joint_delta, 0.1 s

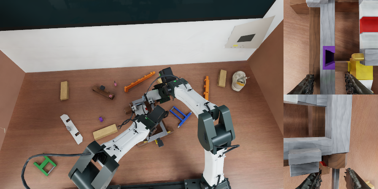R joints 17 123 95 -39 -16 -91, 468 -57 90, 28 37 -88, 87 28 40, 26. L joints -45 106 69 -39 -24 -61, 318 29 87, 44 12 -89, 31 -95 3, 36. Camera 57 43 865, 48 -3 -88, -7 -100 -1

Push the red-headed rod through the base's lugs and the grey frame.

R500500500500500500501 L500503495501500499501
